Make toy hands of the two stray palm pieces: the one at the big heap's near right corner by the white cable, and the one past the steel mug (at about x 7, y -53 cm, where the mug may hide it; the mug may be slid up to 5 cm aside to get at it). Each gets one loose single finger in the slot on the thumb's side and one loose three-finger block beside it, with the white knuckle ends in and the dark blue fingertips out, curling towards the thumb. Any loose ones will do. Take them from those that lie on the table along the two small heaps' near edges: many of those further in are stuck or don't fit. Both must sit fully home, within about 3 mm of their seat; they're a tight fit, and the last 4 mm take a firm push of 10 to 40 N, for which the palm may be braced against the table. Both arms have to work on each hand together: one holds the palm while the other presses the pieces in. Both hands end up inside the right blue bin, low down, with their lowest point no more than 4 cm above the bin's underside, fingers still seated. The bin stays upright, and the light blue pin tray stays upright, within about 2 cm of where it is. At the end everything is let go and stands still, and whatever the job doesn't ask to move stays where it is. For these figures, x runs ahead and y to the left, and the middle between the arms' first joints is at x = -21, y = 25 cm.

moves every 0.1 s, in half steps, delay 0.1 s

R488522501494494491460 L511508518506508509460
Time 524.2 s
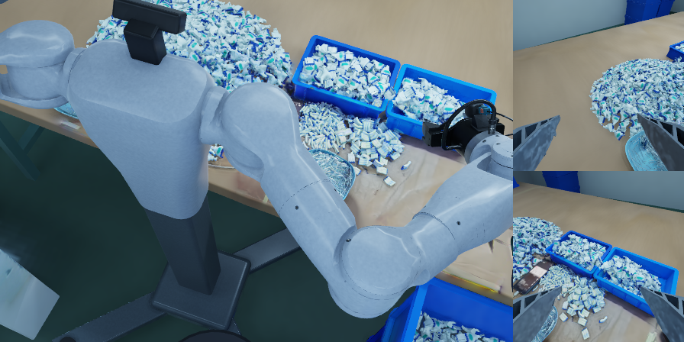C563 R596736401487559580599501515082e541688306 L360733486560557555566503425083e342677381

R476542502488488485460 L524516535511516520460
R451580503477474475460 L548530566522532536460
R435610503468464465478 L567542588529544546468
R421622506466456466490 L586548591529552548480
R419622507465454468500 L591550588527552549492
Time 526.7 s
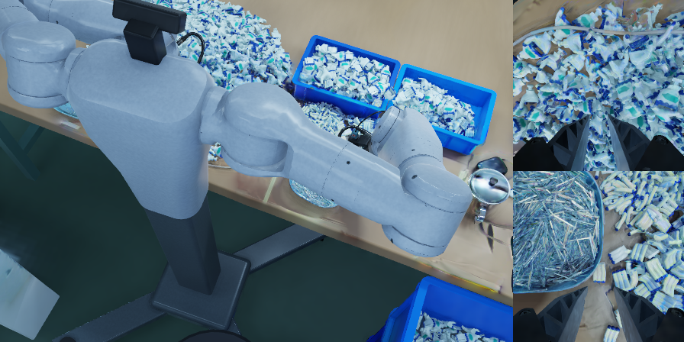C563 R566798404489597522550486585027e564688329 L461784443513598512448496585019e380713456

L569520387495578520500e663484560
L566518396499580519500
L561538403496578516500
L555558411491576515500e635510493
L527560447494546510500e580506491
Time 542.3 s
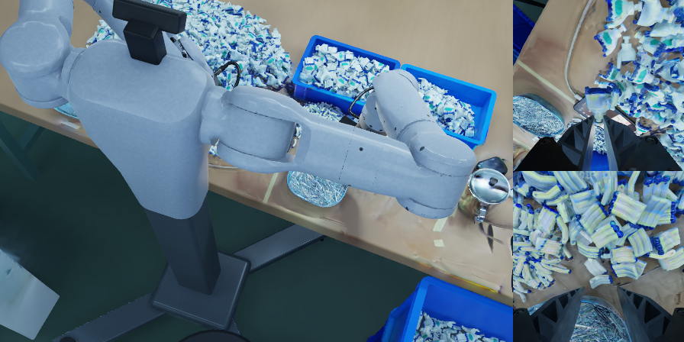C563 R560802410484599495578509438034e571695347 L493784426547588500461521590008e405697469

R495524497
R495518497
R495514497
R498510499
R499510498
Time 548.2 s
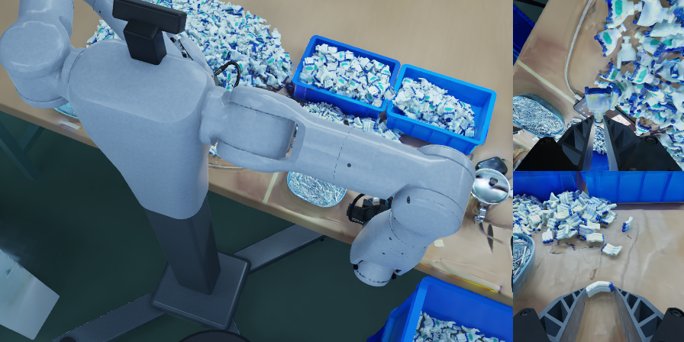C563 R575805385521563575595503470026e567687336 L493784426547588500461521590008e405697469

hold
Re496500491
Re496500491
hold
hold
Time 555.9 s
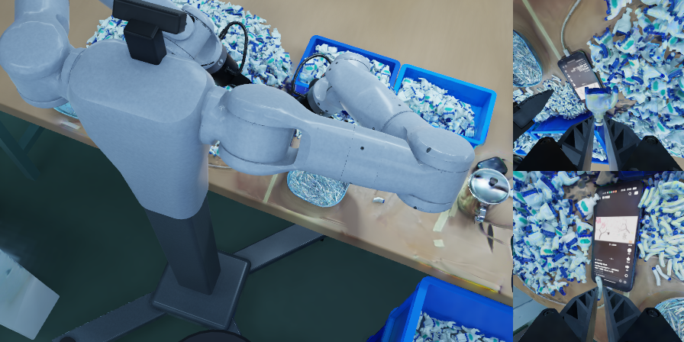C563 R515781428445581519580558483004e572697350 L497766445543589515423527557009e402692469

R414412533531500570498 L529412587495440489492
R416420541531500570498 L526442566497456490492
R416420551533498572498 L523472541498472492492
R455452549519498542498 L511494518497486497492
R490482542504498514498 L505498503
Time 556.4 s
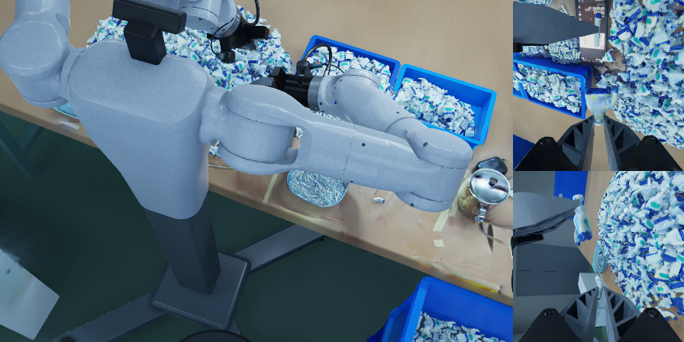C563 R496761439411530534534594505004e572699352 L502754460541587528410534527008e404689469

R503490528
R502494514
R501496504
R501496502
R501496502
R501496502
hold
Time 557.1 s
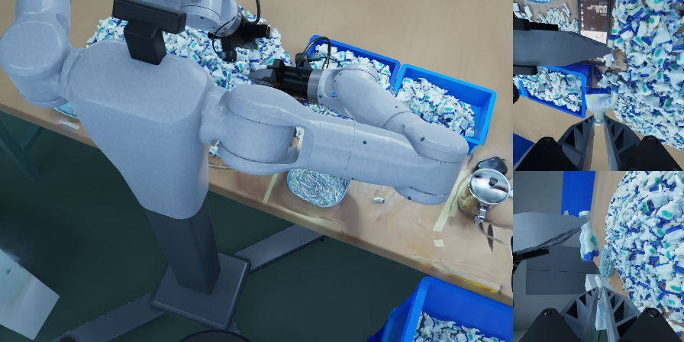C563 R496760443411529534532595505004e572702356 L502754459541587527410535526008e404690469

hold
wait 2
R504500507
R506500513501498502498
R507498517
R505498517501496502498
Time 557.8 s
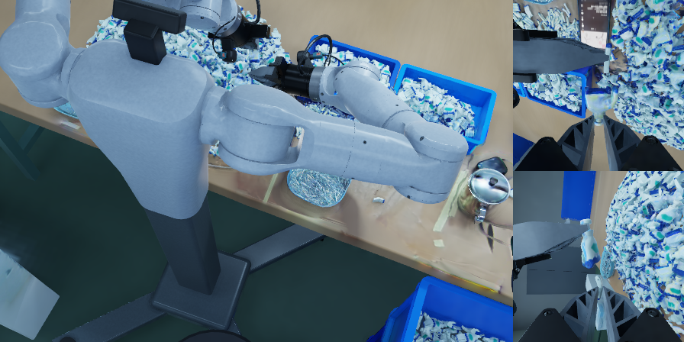C563 R497759444410528534532595505004e573702357 L503754459541587527410535526008e404690469

R503498510
R499500504
hold
hold
R499500502502498506498
R499498504503496512498
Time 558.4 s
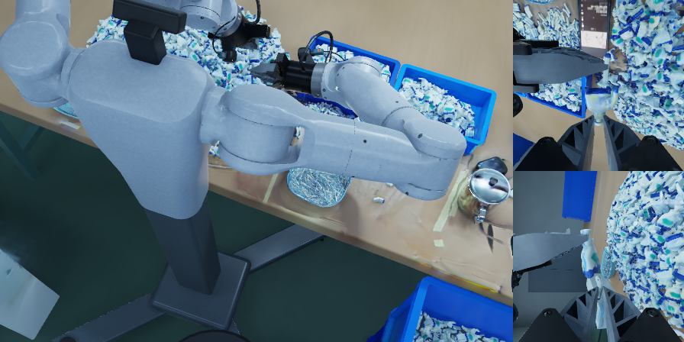C563 R498758446409526532529595507004e573704359 L503754459541587527410535526008e404690469

R500502506502498506498
R500502508
R501498510
R503496512
R504494515
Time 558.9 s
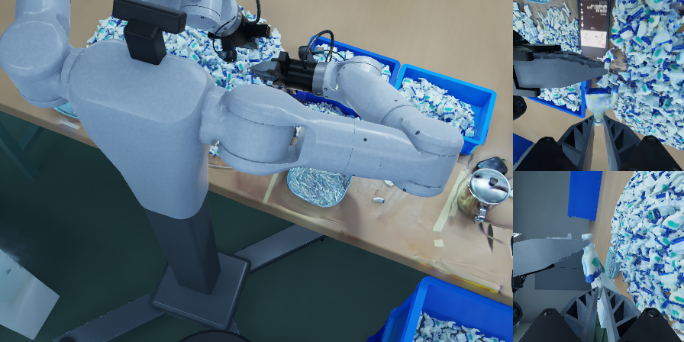C563 R498759447408524531527596507004e572705361 L502754460541587528410535526009e404690469

R505492519504502499498
R508490521
R508488523506502500498 L499502496
R507490519 L497502495
R506490515 L498504492
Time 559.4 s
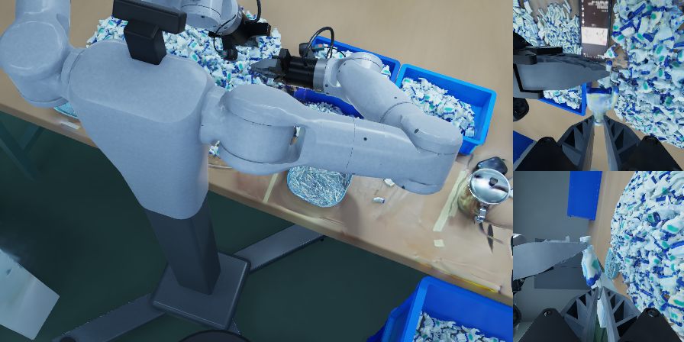C563 R498759449408524530527596508004e572706362 L503753461542586528410535526008e404690469

R507490513 L497504490
R507490513 L497504490
R506490513 L497504490
R506490513 L497504490
R506490513 L497504490
R506492513 L497504490
R505492511 L497504490
R505492511 L497504490
R505492511 L497504490
R505492511 L497504490
R505492511 L497504490
R504492509 L497504490
R504492509 L497504490
R504494509 L496504491
R504494507 L496506491
R504494507 L496506491
R504494507 L496504491
R504494507 L496504491
R503494505 L496506491
R503496505 L496506491
R503496505 L496506491
R503496505 L496506491
R503496505 L496506491
R503496505 L496506491
R503496505 L496506491
R502496506 L496506491
R502496506 L496506491
R503496505 L496506491
R500498500 L496506491
R497500495498502501498 L496506491
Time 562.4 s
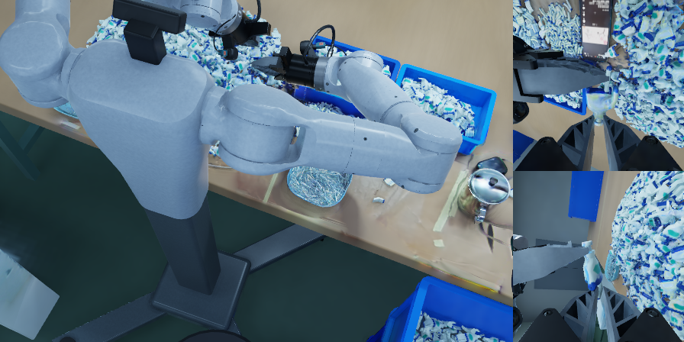C563 R498758450408523531527596509004e572706363 L503753461542586528410535526008e404690469

R496502491 L496506491
R495504489 L496506491
R498502492499500502514 L497504495
R498500494499500502514 L497502497
R499500496498500501510
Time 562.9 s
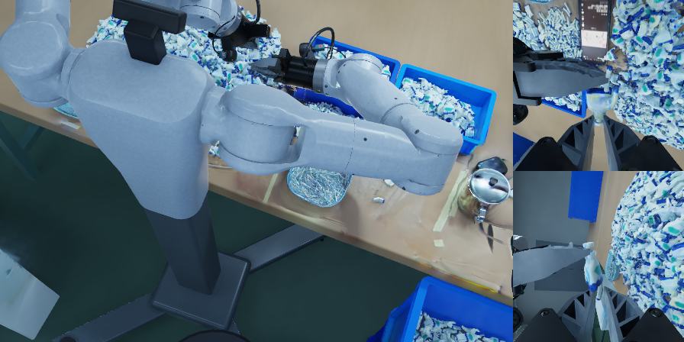C563 R498758449408522532526596508015e572705362 L502754459541587527410534527008e404690469

R498504494 L503496505
R498506494 L503496505
R498506492 L502496506
R498506494 L502498506
R510502485 L501498504
R525500477
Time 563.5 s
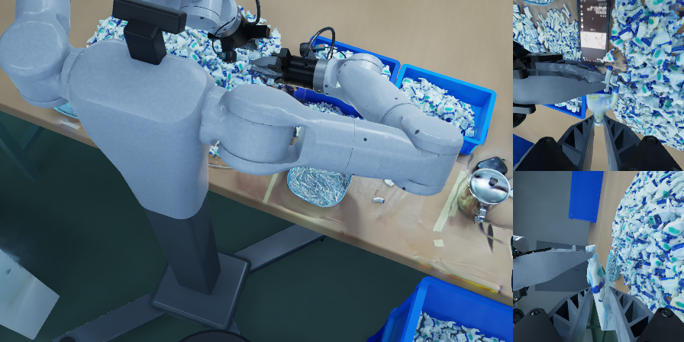C563 R499758448408523532526596508017e572704360 L502754459541587527410535527008e404690469

R560510453514492482500
R586524434527486462500
R604530431535484453500
R601532428537478451500
R601536428535474452500
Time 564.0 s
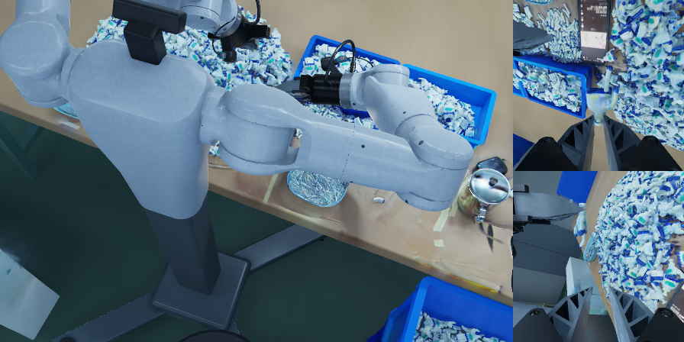C563 R518765431414544525551578535017e572696349 L502754459541587527410535526008e404690469

R601534430533472452500
R601534430531468453500
R601534428531464454500
R600534426528462455500
R600536424524460457500
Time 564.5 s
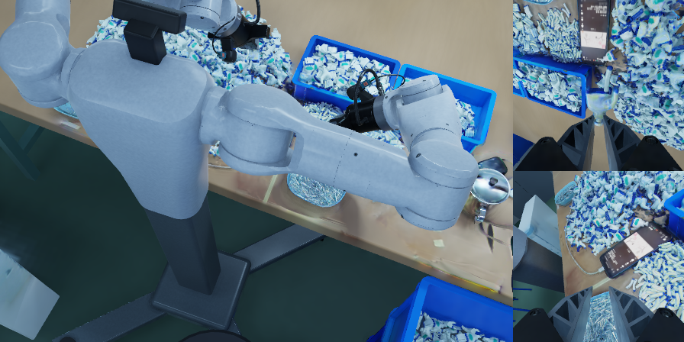C563 R543775412433572517558537573017e568688339 L502754459541587527410535526008e404690469

R598536425522456459500
R598536425518454460500
R596536423515452461500
R596538423513450462500
R583554429509448464500
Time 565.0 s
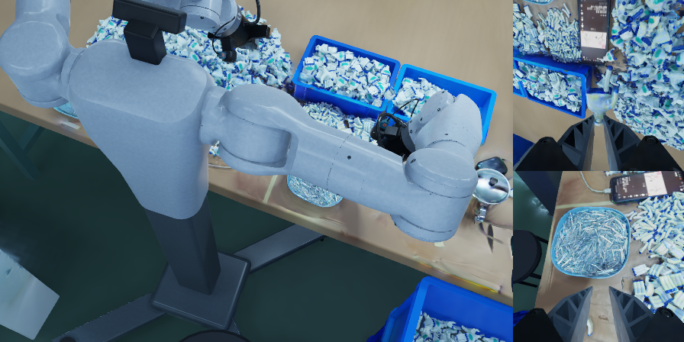C563 R569785393459591506525505597017e566684334 L502754459541587527410535526008e404690469

R568570437505448465500
R528564466501468481500
R495550489501488496500
R492528500
R495510497
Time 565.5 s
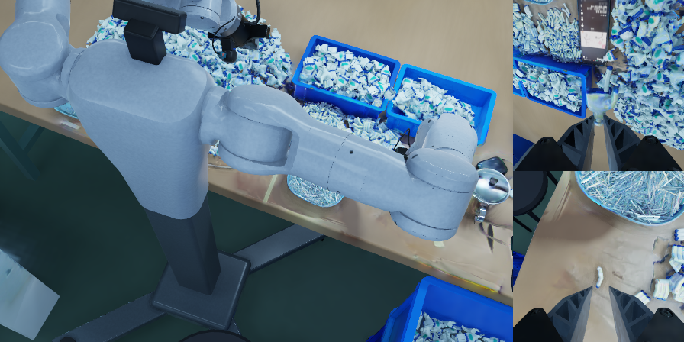C563 R577798385474596500500500600017e566684334 L502754459541587527410535526008e404690469

hold
hold
R499514502
R497528505
R493528504
R492522502
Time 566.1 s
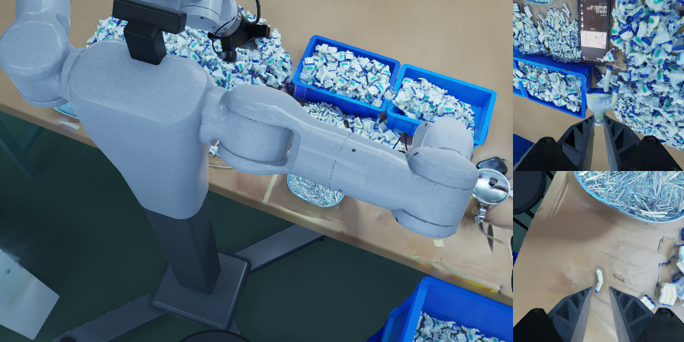C563 R576802385474597500501500600017e567686336 L502754459541587527410535526008e404690469

R496516499
R498514499
R498510499
R496508499
R498506501
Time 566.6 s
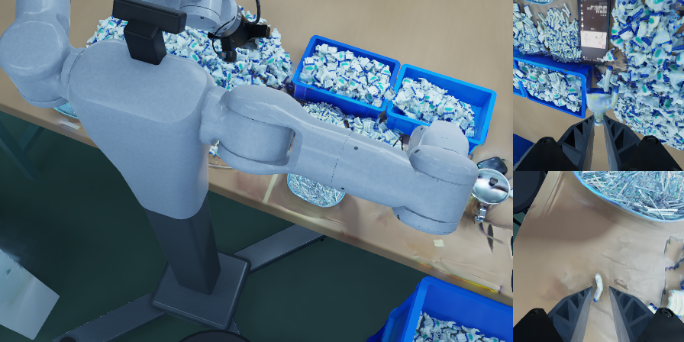C563 R576805385474597500501500600017e568687337 L502754459541587527410535526008e404690469

hold
hold
hold
hold
R500500500500500500484
R500500500500500500484
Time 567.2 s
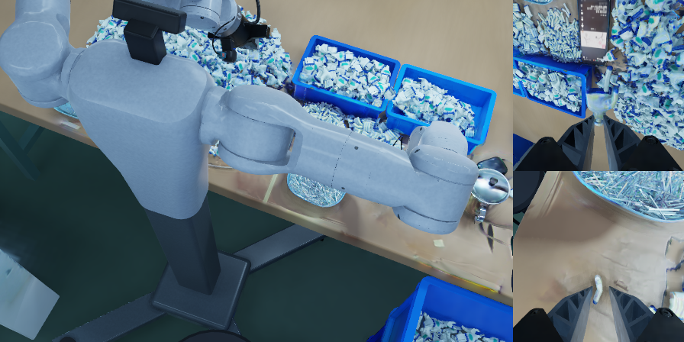C563 R575805386474596500500500600006e568687337 L502754459541587527410535526008e403690469

R500500500500500500495
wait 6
R502484499 L513506517505502486492
R504466499 L528512536509502473492
R504426514504518501496 L541532562512502453492
R502398524511536501496 L557540584516506436492
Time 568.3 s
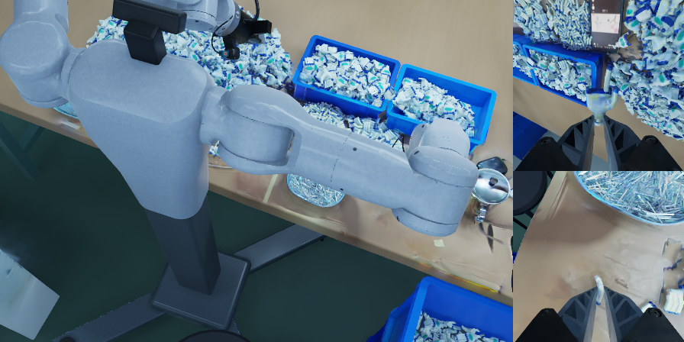C563 R575798386472596501506500600006e566685335 L511753467562572533422553533008e399696467

R483414560515550502496 L552556596513504432492
R456444590516558504496 L553560598513504432492
R433466609517558510496 L539554570510502450492
R430474612518556514496 L530548544506500469492
R430480610517554518496 L523522515502502485492
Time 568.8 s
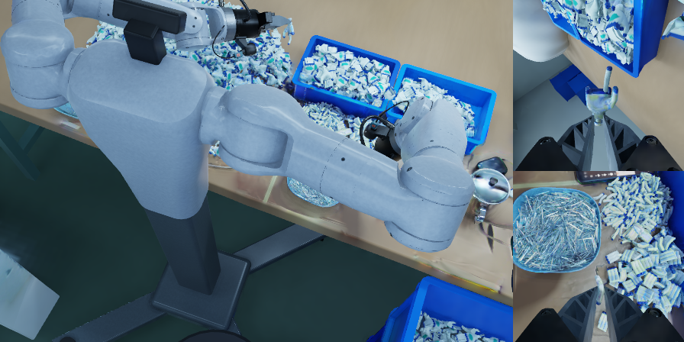C563 R565784408475592529556489582006e563681329 L525761487590525535461580545008e393714463

R426480611518554520496 L507514502
R426480611517554525496 L503504497
R421480610518550528496 L501504496
R422482612518548530496 L501504496
R421482610519548532496 L501504498
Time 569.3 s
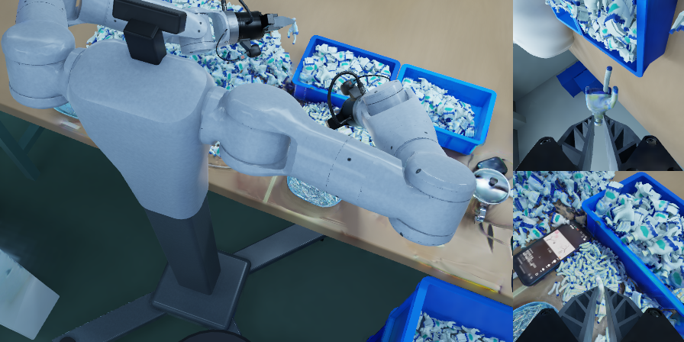C563 R548780437478580556591497540006e567688336 L525763488591524535462581545008e395717463

R421480610519544534496
R418480611520542538496
R422476614521540540496
R424474611519538542496
R451480581513520526496
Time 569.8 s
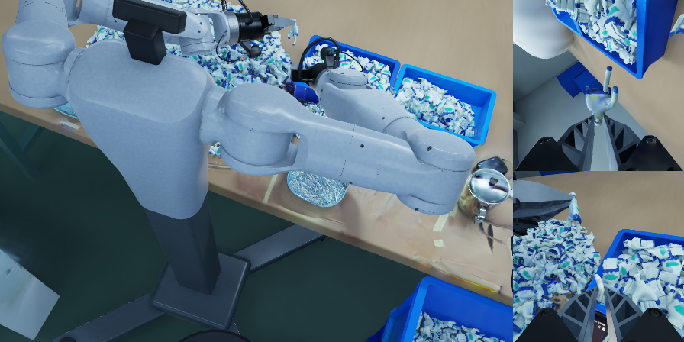C563 R531774466483561577596527500006e572697351 L525763488591524535462581545008e395717463

R471482553504504509496
R493486529
R495490514
R501496502
hold
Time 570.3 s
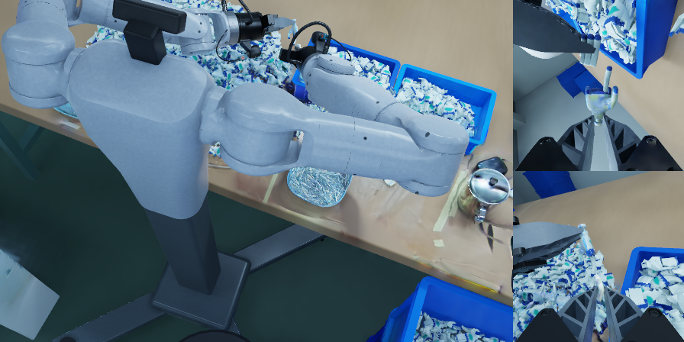C563 R528772472482559579595531499006e573701360 L526763488591524535462581545008e395717463

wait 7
R498500509493500496496
R496498516483500492496
R492490525483498492496
R492488525485498491496
R496492518492500494496
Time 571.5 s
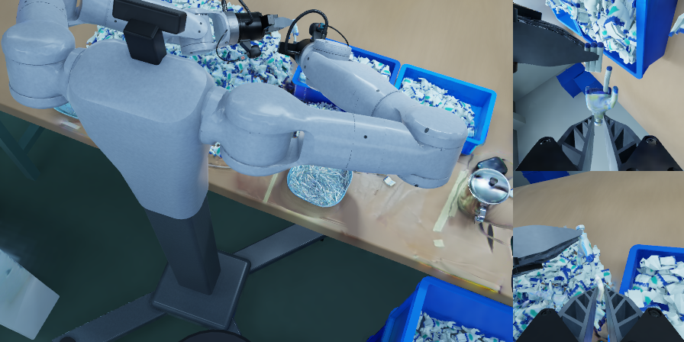C563 R527772475486570570597525495006e573701364 L526763488591524535462581545008e395717463

R496494509
hold
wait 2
R501502504503506495496
R500502506504512491496
R490502503503506495496
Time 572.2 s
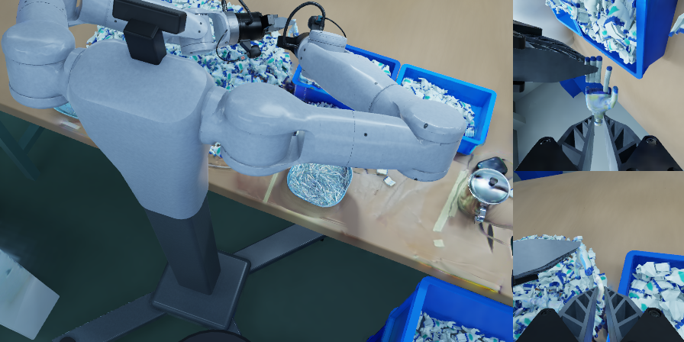C563 R528771477493569572597520490006e573702367 L526763488591524535462581545008e395717463

R489498505
R494494510
R495490514
R497484519504496499496
R498480525506496498496 L501500496
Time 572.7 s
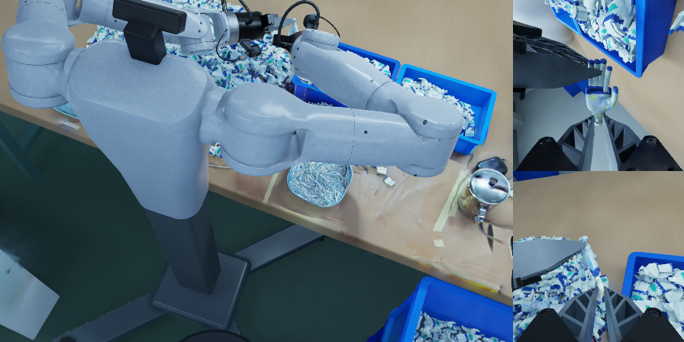C563 R527771478492570571598520491006e573702369 L525763489591524535461581545008e395717463

R499476529508498500496 L500500494
R498470533510498499496 L502502491
R499474527508498500496 L503504487
R497476521508498500496 L504506482
R496478518506500500496 L503508481
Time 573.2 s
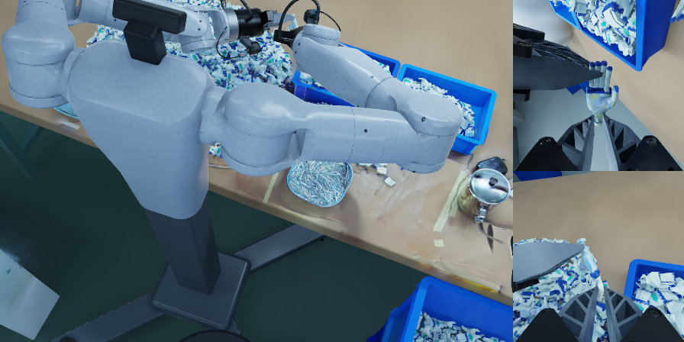C563 R527770480492569572598519493006e573703371 L525762491590523537461581545008e395717463

R496478516506500500496 L503508481
R496478516506500500496 L503508481
R496478516508498500496 L503508481
R496478516508498500496 L503508481
R495480514507500502496 L503510481
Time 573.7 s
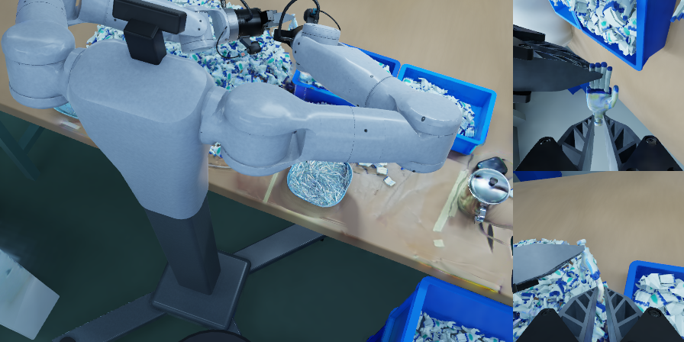C563 R527769481492569572598519493006e573703371 L525761491590523537461581545008e395717463

R495480514507500502496 L505510480
R497480513506500500496 L505510480
R497482513506500500496 L503510481
R497482513506500500496 L503510481
R497482513506500500496 L503510481
R497482513506500500496 L503510481
R497482513506500500496 L503510481
R497482513506500500496 L503510481
R497482513506500500496 L503510481
R497482513506500500496 L503510481
R497482513506500500496 L503510481
R497482513506500500496 L503510481
R497482513506500500496 L503510481
R497482513506500500496 L503510481
R497482513506500500496 L503510481
R497482513506500500496 L503510481
R497482513506500500496 L503510481
R497482513506500500496 L503510481
R497482513506500500496 L503510481
R497482513506500500496 L503510481
R497482513506500500496 L503510481
R497482513506500500496 L503510481
R497482513506500500496 L503510481
R497482513506500500496 L503510481
R497482513506500500496 L503510481
R497482513506500500496 L503510481
R495482514506500500496 L503510481
R494478516509496502496 L503510481
R493476520511492503496 L503510481
R493474520511492503496 L505512480
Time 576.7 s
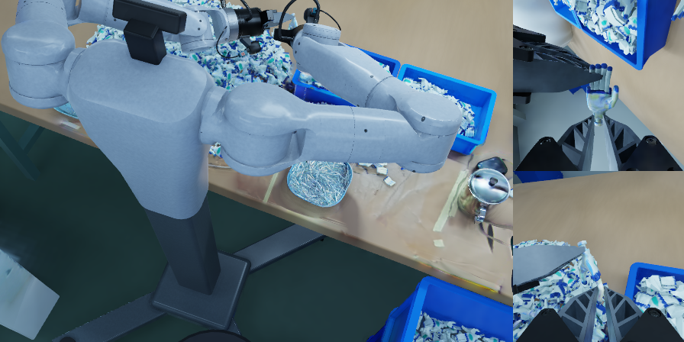C563 R527769482490567573598520495006e573703371 L525761491590522537461581545008e395717463

R492474519511492503496 L505512478497506503492
R492476519509494502496 L506512476497506503492
R494478516507498502496 L505514474497506503492
R493478514507498502496 L505514474497506503492
R493476514509498502496 L505514474497506503492
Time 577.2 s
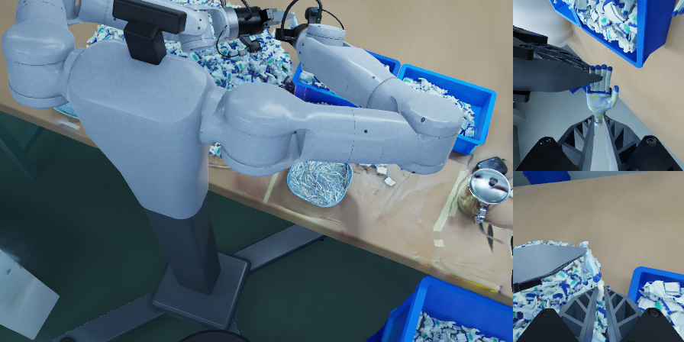C563 R527769482487566574598521498005e573702370 L525761492590522538461581545008e395717463

R493476514509500502496 L505514474497506503492
R493478514507500502496 L506514476497506503492
R493478514506500500496 L506514476497506503492
R493478514506498500496 L506514476497506503492
R494478516507498502496 L504514476497506503492
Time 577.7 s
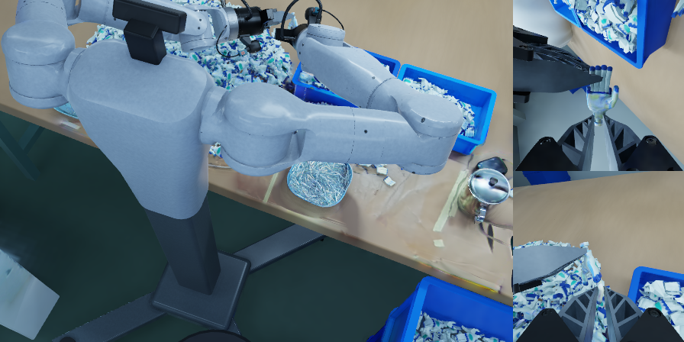C563 R527769482488566574598520498005e573702370 L525761491590522537461581545008e395717463

R494478516509498502496 L504514476498506501492
R494476516508500500496 L506514476498506501492
R493478514507500502496 L505514474497506503492
R493478514507498502496 L505516474497506503492
R493478514507498502496 L506514476497506503492
